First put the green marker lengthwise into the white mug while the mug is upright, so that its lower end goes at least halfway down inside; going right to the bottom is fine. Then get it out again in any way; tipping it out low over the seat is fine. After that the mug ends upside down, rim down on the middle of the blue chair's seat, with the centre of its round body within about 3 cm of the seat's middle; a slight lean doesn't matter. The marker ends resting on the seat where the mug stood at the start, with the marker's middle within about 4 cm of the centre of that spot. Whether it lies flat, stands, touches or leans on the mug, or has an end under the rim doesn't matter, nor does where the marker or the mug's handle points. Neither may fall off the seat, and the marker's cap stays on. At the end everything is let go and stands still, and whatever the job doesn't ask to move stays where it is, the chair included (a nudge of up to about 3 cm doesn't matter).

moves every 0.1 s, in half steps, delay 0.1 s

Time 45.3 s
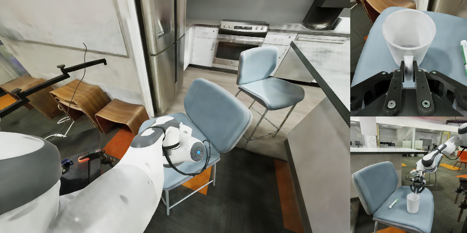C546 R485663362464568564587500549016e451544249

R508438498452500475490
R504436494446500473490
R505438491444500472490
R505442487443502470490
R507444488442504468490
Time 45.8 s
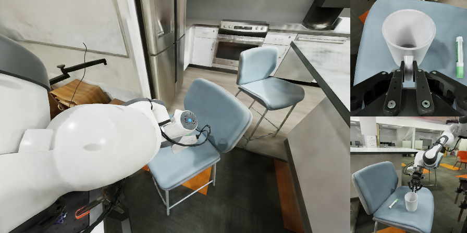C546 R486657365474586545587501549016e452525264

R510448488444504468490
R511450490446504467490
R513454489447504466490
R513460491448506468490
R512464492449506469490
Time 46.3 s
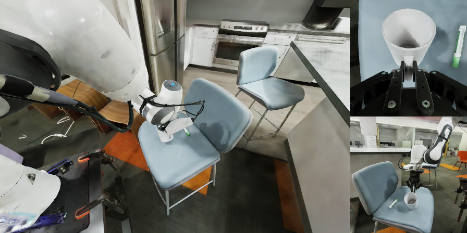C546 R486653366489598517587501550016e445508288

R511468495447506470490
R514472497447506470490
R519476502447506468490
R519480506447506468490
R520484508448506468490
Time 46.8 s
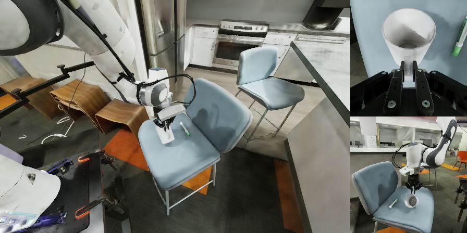C546 R485651367507598484587502550016e434503310

R520490514451506468490
R520498519451506468490
R520502519451506468490
R520510519455506471490
R522512518460506473490
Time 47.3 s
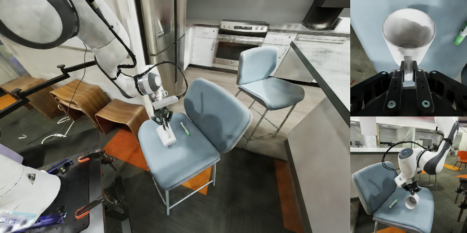C546 R484651369523587456587502549016e428508326

R522508514470506479490
R524506508480506486490
R524504504488504488490
R521500498490504489490
R520504495491504491490
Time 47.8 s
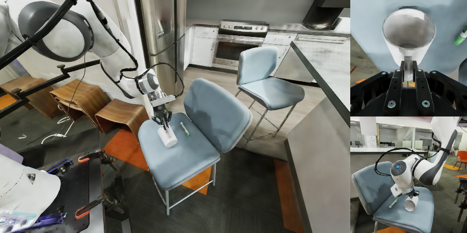C546 R485655372529578445587502549016e425518335

R515506495492506493490
R513508494492506493490
R512510492492504493490
R510510493495504494490
R511508490495504494490
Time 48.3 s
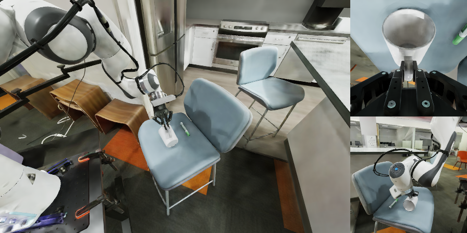C546 R485656372530577443587502549016e425520336

R511508490495504494490
R511508490496504496490
R511508490496504496490
R511508490496504496490
R511508490496504496490
R511508490496504496490
R509508491496504496490
R505506491496504496490
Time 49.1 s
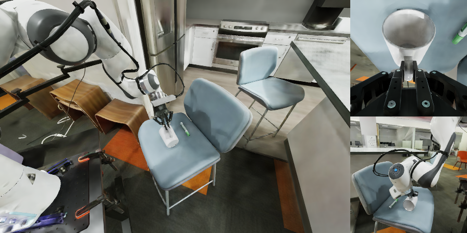C546 R486656372531576442588501548016e425521337

R503504492
R500504491
R500504491
R500504491
R500504491
R502504490
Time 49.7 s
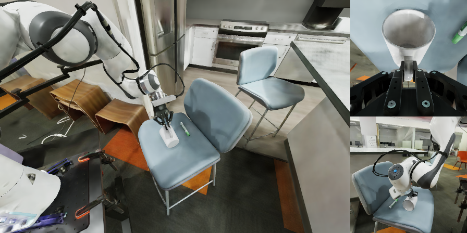C546 R487656372531575442588501548016e425521337

R501504493
R501504493
R501504493
R499504494
R499504494
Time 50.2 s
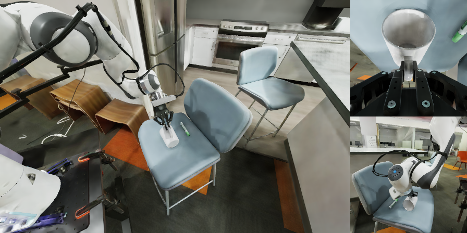C546 R487656372531574441588500547016e425522337

R499504494
R499504494
R499504494
R499504494
R499504494
R499504494500500500521
R499504494500500500521
R499502494500500500521
R496496502501500502511
R496488511519500511500
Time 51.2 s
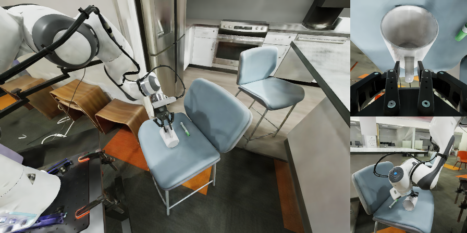C546 R488658370532573440589500546036e426522337

R495482513534498519500
R496480511548498525500
R490472503556498532500
R483470497560498535500
R476470496559498538500
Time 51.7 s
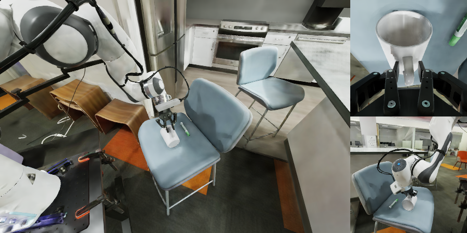C546 R491659370526585454589498546037e430518330

R472466498558498536500
R470462503559496533500
R471460505561496533500
R473460504560496531500
R478460504560496531500
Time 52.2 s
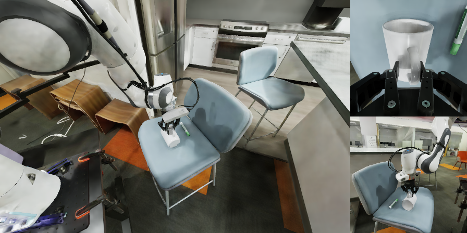C546 R491660368507598484589501545037e440512312

R482462504559496529500
R488464508560496526500
R491470513562496525500
R495474516563496524500
R498478519565498524500
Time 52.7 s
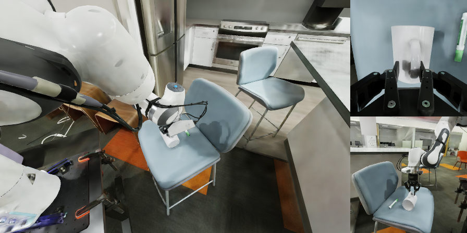C546 R489658365488598514589505546037e448514289

R502478521565500524500
R505478524566500521500
R506478526564500522500
R511476526564500522500
R515474526550500515495
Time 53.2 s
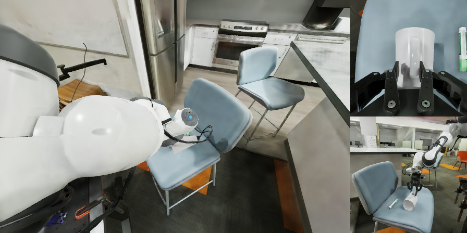C546 R488660363472585545589505546037e453528264

R515474526535498507495
R511474526521498501500
R505476524513496498500
R502474521508494498500
R502474517508494498500
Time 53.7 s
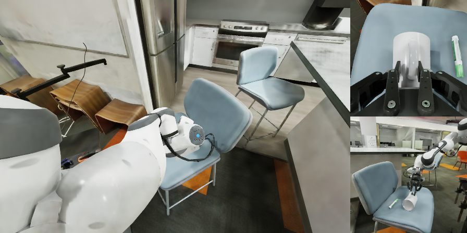C546 R489660365469576557589503545032e453539253

R503476514507494496500
R504476513507494496500
R504476513507496496500
R504476513507496496500
R504476513507496496500
R504476513507496496500
R504476513507496496500
R505476511505496497500
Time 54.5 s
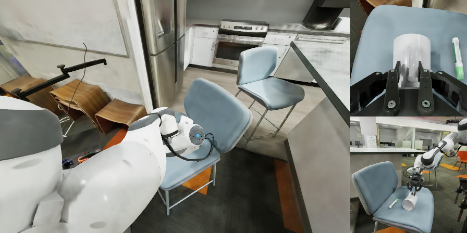C546 R489659365468575558589503546032e453540253

R507478505
R507484501
R507488496
R506490495
R506490495
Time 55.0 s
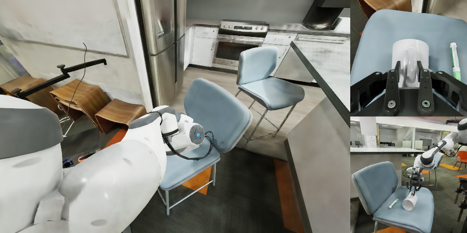C546 R489658367468574560589501546032e453540254

R506490495499498498469
R506490495499498498469
R505492493499500498472
R504494494499500498482
R503494492499500498485
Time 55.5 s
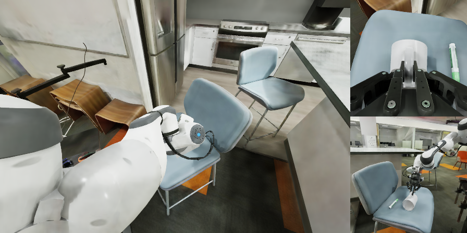C546 R489657367468573560588501547016e453540254

R503494492499500498485
R503494492499500498485
R503494492
R503494492
R503494492
R503494492
R503494492
R502494495
R499494498
R495494503
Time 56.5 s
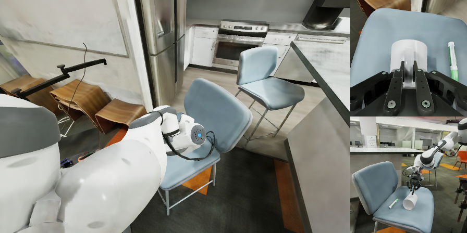C546 R490657366469574560588500547016e453539253

R493496504
R493496504
R493496504
R493496504
R493496504
R493496504
R495496503
R496496502
hold
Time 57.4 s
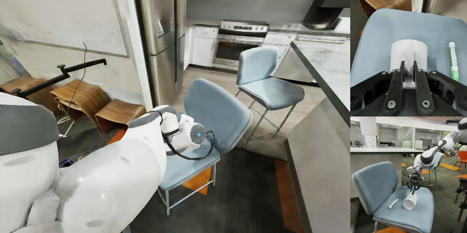C546 R490657366468574559588500547016e453538253

hold
R501468506494502496490
R500438509488502495490
R500430513474502488490
R500434518462502481490
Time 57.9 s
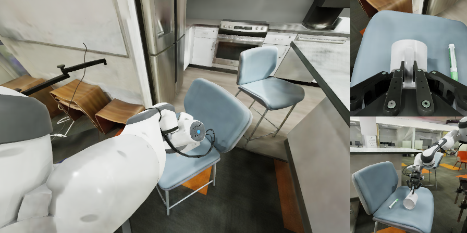C546 R489653367468575558588500548016e452534255

R501450520452502475490
R502466521447502468490
R507478519443502466490
R512482514444502463490
R518484514446502462490
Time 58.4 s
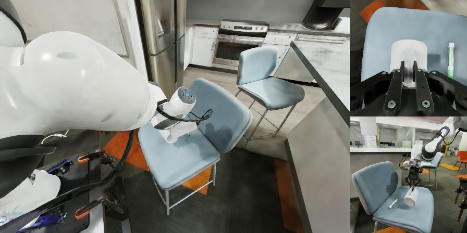C546 R486646371477591535588504548016e449514273

R520486514447502461490
R522490514448502463490
R522496514447502466490
R524502513446502467490
R528506515446500467490
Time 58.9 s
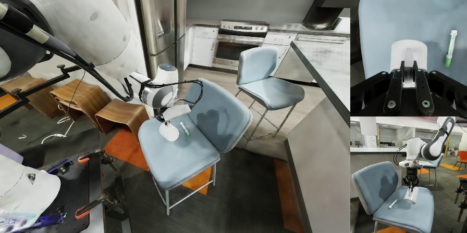C546 R485644373494600505588503547016e440502297

R529514517446500467490
R531520518446500467490
R534528519446500467490
R535538521447500468490
R537550520445498469490
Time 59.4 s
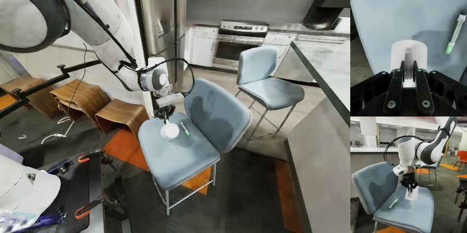C546 R485644375510596472588505547016e432504316

R538558519445498469490
R540564518444498468490
R542566517445496465490
R541570515451496468490
R540566514459496471490
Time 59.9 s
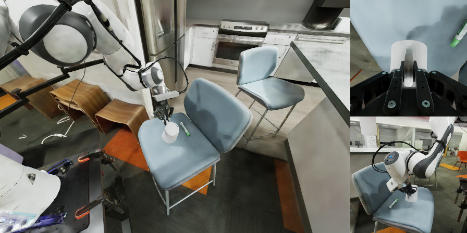C546 R485651376521581445588509546016e429519332

R539558512469496473490
R539548507478498478490
R536538505483498479490
R534530501487498482490
R530526498488498484490
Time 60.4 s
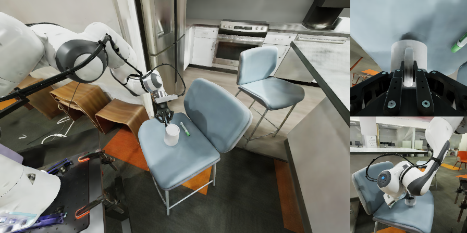C546 R486659378526572435588509546016e426533340

R526526498488496484490
R523522497488496484490
R521520498488496484490
R521518497488496484490
R522514496489496483490
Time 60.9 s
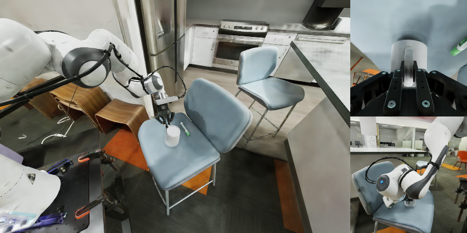C546 R487663378526571434589509545016e426538341

R522512496490496485490
R522508496490496485490
R522508496490496485490
R522508496490496485490
R520508495490496485490
R520508495488496486490
R520508495488496486490
R520508495488496486490
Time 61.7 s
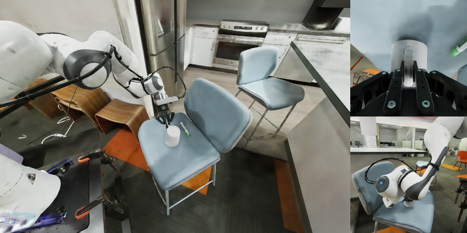C546 R487664379526571434589509545016e426539342

R520508495490494485490
R519508493490494485490
R516508497492496488490
R514504497493498490490
R517500498495498489490
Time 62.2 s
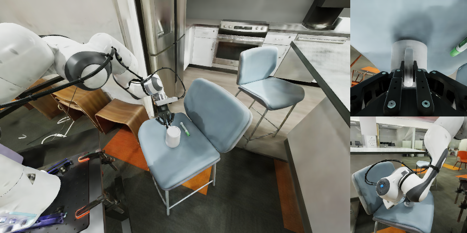C546 R488664378528569433588508546016e425541342

R515500499495498489490
R514502497495498489490
R514502497495498489490
R514502497495498489490
R514502497495498489490
R514502497495498489490
R511502499496498491490
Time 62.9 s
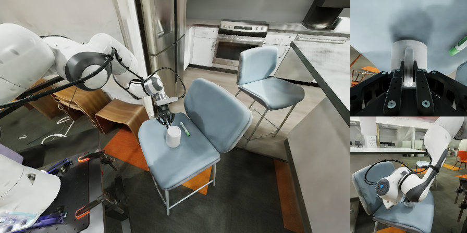C546 R489664378530568433588507546016e425541342

R506504499496498496490
hold
hold
R504498500
R504498500
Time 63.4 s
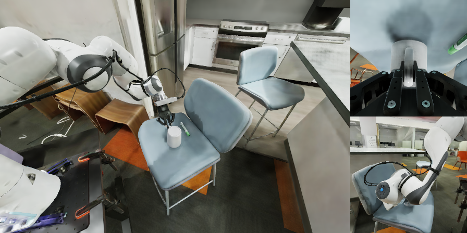C546 R489665378532566432588506547016e424543343

hold
R500498500500500500534
R500500500500500500534
R498498501500500500534
R495504503501500502524
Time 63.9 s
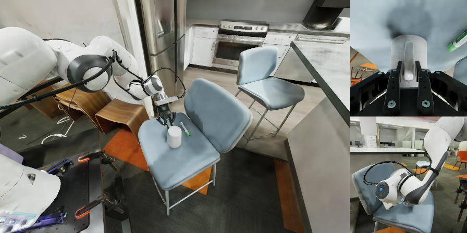C546 R490663378532565431588505546031e424543343

R482480527502498504532
R469454551504498503523
R461424566504498503525
R456402569503500505516
R459390558504500507518
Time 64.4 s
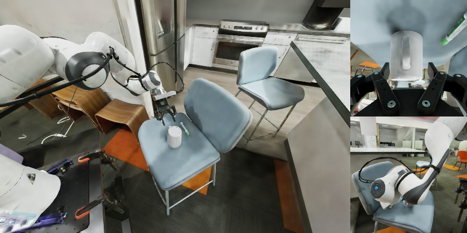C546 R489655384535563431588503547075e422541345

R462386545504502512509
R471426523504502513508
R477464507504502513500
R480498496504502513500
R479518490503500514500
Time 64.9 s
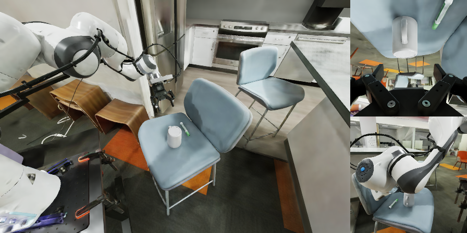C546 R486636393536563431588501547088e418534346

R479522490503500514500
R479522490503500514500
R482520491504500513500
R483520493504500513500
R483518493504500513500
R483518493504500513500
R483518493504500513500
R483518493504500513500
R483518493504500513500
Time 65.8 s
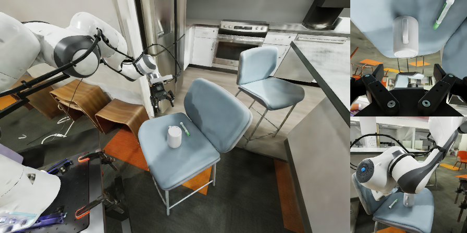C546 R485637392536562431588502547088e418533346

R487516495504500512500
R493510499504500509500
R496506502505500506500
R498504505506500504500
R498504505505500502500
